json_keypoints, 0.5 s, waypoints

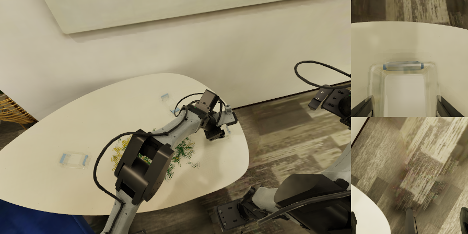R 151 -466 294, 23 -37 -90, -84 -54 0, 98. L 302 -249 49, -3 -64 -77, -100 7 -1, 57. Camera 12 27 701, 52 -14 -84, -27 -96 0
{"right": {"points": [122.9, -422.2, 401.9, 200.8, -434.3, 293.8, 101.4, -498.1, 293.8]}, "left": {"points": [306.4, -171.7, 141.0, 263.7, -246.4, 48.8, 340.7, -251.4, 49.6]}}

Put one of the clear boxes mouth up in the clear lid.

{"right": {"points": [122.8, -422.2, 401.7, 200.7, -434.2, 293.5, 101.2, -498.0, 293.6]}, "left": {"points": [308.8, -174.8, 129.6, 267.7, -248.5, 37.1, 338.9, -253.2, 36.7]}}
